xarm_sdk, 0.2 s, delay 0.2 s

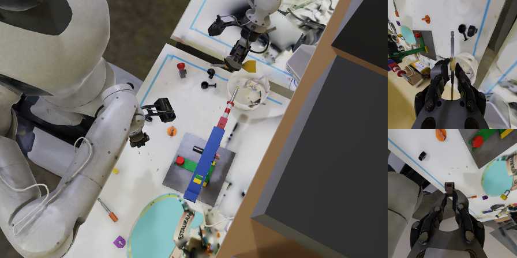R 236 -75 184, 0 0 -100, 78 -63 0, 13. L 387 289 149, -13 -55 -82, -4 83 -55, 12. Camera 508 -254 1199, -13 26 -96, 90 44 0
right.set_servo_cartesian([236.2, -75.1, 184.3, -179.9, -0.2, 51.2])
right.set_gripper_position(89)
left.set_servo_cartesian([387.2, 288.9, 149.4, -146.0, -7.5, 177.7])
left.set_gripper_position(82)

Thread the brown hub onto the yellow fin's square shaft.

right.set_servo_cartesian([236.5, -75.1, 184.8, -180.0, -0.2, 51.2])
right.set_gripper_position(0)
left.set_servo_cartesian([379.7, 237.0, 162.5, -135.7, -4.3, 181.2])
left.set_gripper_position(0)
